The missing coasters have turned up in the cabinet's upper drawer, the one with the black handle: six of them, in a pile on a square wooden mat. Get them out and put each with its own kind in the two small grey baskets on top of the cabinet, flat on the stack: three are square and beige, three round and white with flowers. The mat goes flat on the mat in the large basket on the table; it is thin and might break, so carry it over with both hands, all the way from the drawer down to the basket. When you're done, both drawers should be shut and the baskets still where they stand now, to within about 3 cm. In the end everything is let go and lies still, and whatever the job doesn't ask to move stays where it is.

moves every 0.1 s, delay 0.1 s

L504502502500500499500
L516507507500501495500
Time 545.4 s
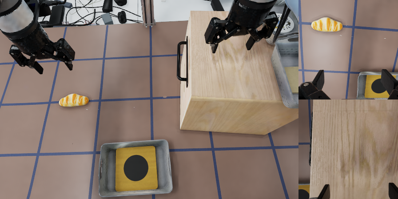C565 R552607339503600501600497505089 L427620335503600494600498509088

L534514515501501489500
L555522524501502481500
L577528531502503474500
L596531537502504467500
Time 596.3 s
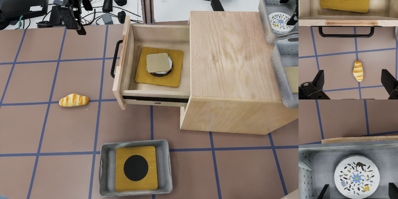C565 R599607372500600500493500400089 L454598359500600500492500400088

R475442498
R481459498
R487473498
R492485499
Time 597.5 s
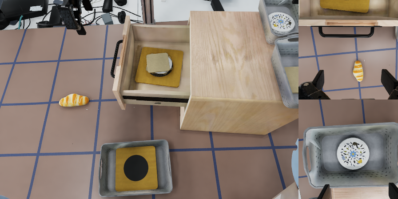C565 R591591372500600500493500400089 L454598359500600500492500400088

hold
R489505502
R456518507500498500500
R409535510500495500500
R356555507500493500500
R373548504500493500500
R403537500500495500500
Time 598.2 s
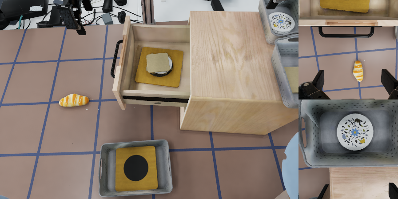C565 R574598374500600500496500400089 L454598359500600500492500400088

R380545489500494500500
R352557474500493500500
R371550475500494500500
R402538478500495500500
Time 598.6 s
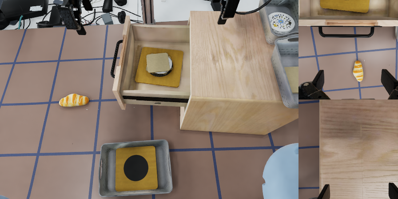C565 R544609372500600500501500400089 L454598359500600500492500400088

R394542467500495500500
R391544459500494500500
R409536464500495500500
R422532466500496500500
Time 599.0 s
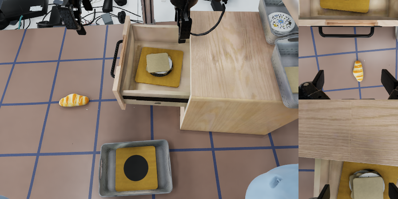C565 R514620364500600500506500400089 L454598359500600500492500400088

R450521476
R470513485
R484507492
R493504496
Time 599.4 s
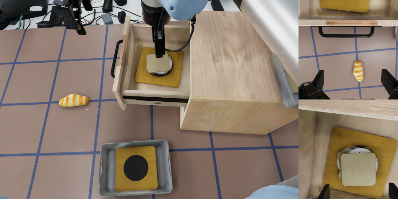C565 R502625358500600500508500400089 L454598359500600500492500400088

R497502498
hold
hold
hold
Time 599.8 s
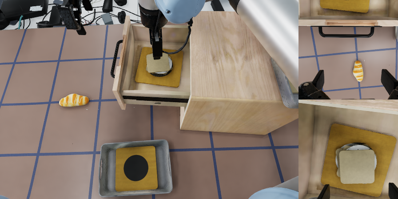C565 R501626358500600500508500400089 L454598359500600500492500400088

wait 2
R501512501
R504539502
R508566500
R509572499
R508559498
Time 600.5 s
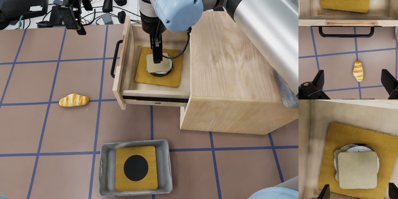C565 R502636358500600500508500400089 L454598359500600500492500400088

R506539498
R504521499
R503510500
R502504500
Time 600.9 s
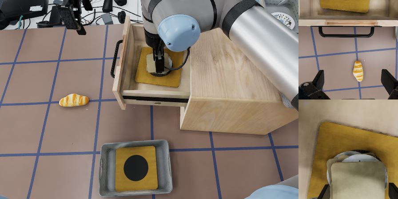C565 R503645358500600500508500400089 L454598359500600500492500400088

hold
hold
R500498500
R500497500
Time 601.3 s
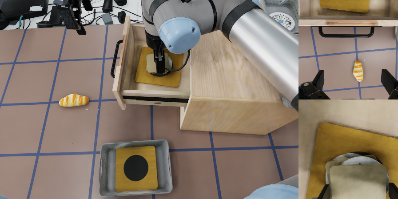C565 R504646358500600500508500400089 L454598359500600500492500400088

R499497500
R499497500
R499498500
hold
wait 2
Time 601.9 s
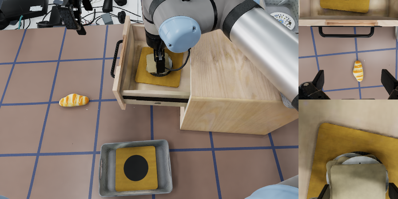C565 R504645358500600500508500400089 L454598359500600500492500400088

hold
R500501500500500500484
R500501500500500500484
R500501500500500500484
hold
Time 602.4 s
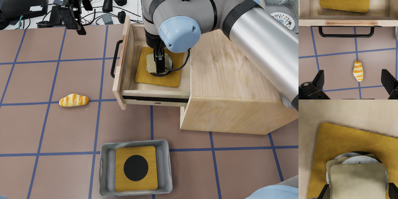C565 R504645358500600500508500400084 L454598359500600500492500400088

R500501500500500500494
R500501500500500500494
R500500500500500500494
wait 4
R500494500
R500487500
R501472500
R502458500
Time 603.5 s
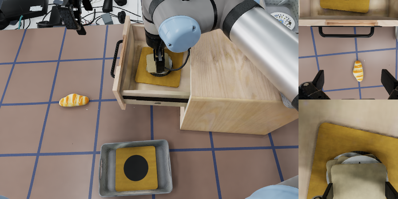C565 R504645358500600500508500400079 L454598359500600500492500400088

R507442500
R511429499
R516424499
R519422499
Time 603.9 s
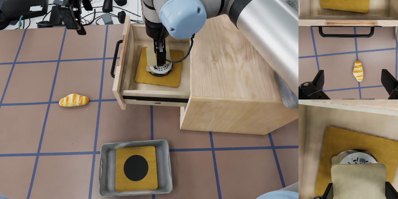C565 R505630357500600500508500400079 L454598359500600500492500400088

R518431499
R516440499
R512458499
R508473500
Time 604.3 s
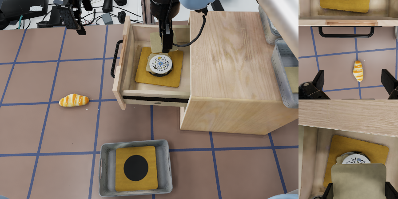C565 R509616357500600500508500400079 L454598359500600500492500400088

R505484500
R503491501
R502495501
R501497501
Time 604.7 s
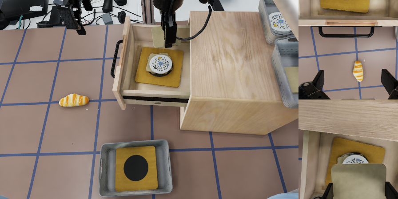C565 R510611357500600500508500400079 L454598359500600500492500400088

hold
hold
hold
hold
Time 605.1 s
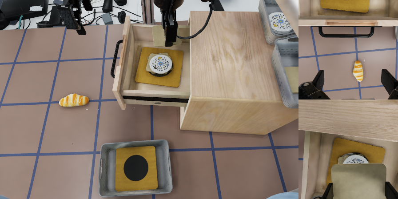C565 R510610357500600500508500400079 L454598359500600500492500400088

hold
R512497500
R545488498
R591475492500501500490
R639463478500502500490
R622468478
R645464461500503500490
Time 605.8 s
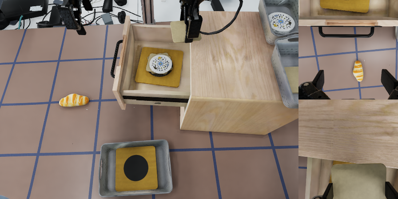C565 R528605356500600500508500400079 L454598359500600500492500400088

R606474466
R624472447499503500490
R592480457
R605479439499503500490
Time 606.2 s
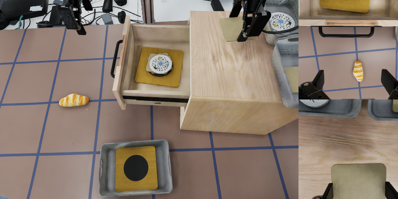C565 R562597346500600500505500400079 L454598359500600500492500400088

R605482427500503500490
R583487438
R574490436
R554494448
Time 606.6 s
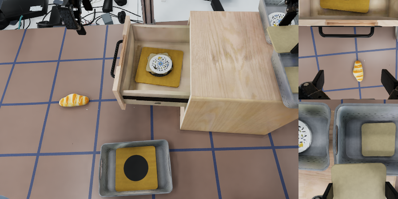C565 R583593333500600500503500400079 L454598359500600500492500400088

R537496463
R522498476
R511500487
R505501493
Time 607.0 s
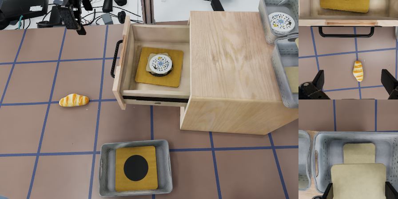C565 R594591323500600500503500400079 L454598359500600500492500400088

R502501497
R501501498
hold
hold
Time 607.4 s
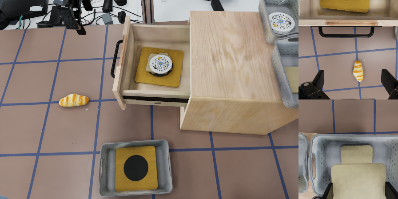C565 R594591322500600500503500400079 L454598359500600500492500400088

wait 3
R503515502
R509550503
R514584501
R515593498
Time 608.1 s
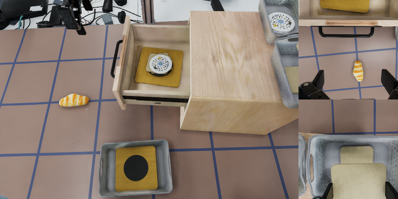C565 R595596322500600500503500400079 L454598359500600500492500400088

R512575497
R508550496
R504528497
R502513499
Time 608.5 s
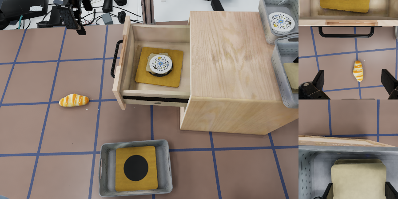C565 R598614321500600500503500400079 L454598359500600500492500400088

R501506500
R501502500
hold
hold
